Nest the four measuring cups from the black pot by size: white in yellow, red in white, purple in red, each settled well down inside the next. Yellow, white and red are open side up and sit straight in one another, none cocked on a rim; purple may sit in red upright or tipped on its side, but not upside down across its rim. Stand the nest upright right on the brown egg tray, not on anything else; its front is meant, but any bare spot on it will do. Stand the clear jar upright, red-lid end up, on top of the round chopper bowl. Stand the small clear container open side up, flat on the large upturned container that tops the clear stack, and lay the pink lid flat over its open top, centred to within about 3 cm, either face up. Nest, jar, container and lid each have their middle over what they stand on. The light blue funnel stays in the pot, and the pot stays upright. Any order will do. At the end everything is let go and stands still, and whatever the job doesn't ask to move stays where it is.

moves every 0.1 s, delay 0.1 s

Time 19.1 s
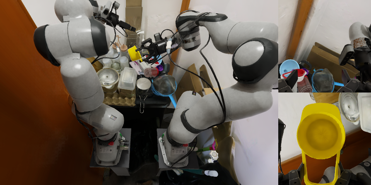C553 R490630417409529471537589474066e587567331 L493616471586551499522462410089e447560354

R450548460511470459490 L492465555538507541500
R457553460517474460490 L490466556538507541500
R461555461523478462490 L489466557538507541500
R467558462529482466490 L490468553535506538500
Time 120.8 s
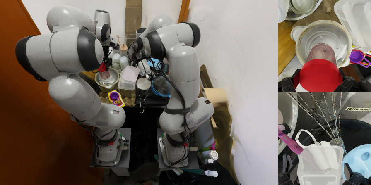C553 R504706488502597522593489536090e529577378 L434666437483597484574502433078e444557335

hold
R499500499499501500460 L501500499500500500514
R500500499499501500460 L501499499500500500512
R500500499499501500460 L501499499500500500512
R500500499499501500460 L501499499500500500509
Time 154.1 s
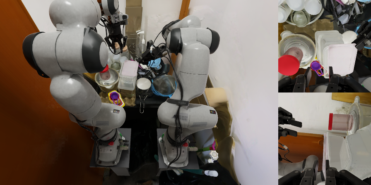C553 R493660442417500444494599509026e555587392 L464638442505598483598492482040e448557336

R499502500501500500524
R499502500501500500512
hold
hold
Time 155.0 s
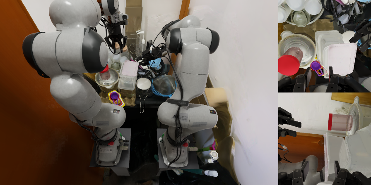C553 R493660442417500444494599509056e555587392 L464638442505598483598492482040e448557336

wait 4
R503500501
R505500503
R514499506
R522498508
R531495501
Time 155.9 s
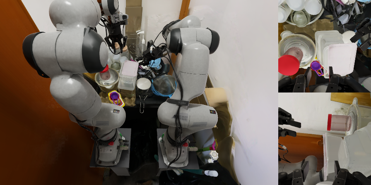C553 R494660443417501445495599510056e556588392 L464638442505598483598492482040e448557336

R538492493
R534492488
R528492487
R517493488
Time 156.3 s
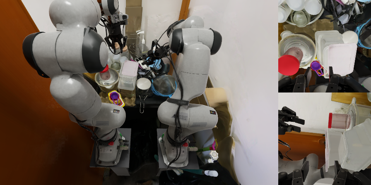C553 R502660444416500446494599510056e558588392 L464638442505598483598492482040e448557336

R510494489
R506495489500497500500
R505495489500497500500
R505495489
R505496490
R505496490
R505496490
R505496490
R505496490
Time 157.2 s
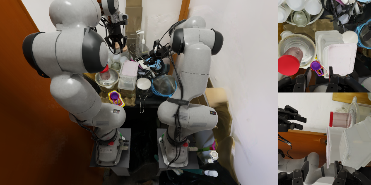C553 R505659443416499446493599510056e559588392 L464638442505598483598492482040e448557336

R504495492
R503495495
R502496496
R501496497
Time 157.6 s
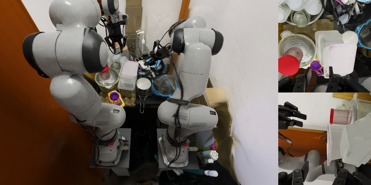C553 R506659441417500444493599509056e559588391 L464638442505598483598492482040e448557336

R501497497
R501497497
R501497497
R501497497
R501497497
R500497498
R500497498
hold
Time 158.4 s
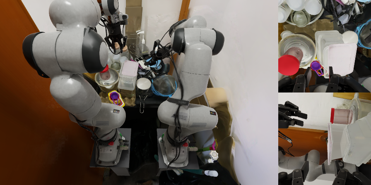C553 R506658441417499444493599509056e560588391 L464638442505598483598492482040e448557336

hold
hold
hold
hold
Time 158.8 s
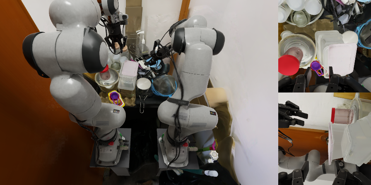C553 R506658440417499444493599509056e560587391 L464638442505598483598492482040e448557336

done
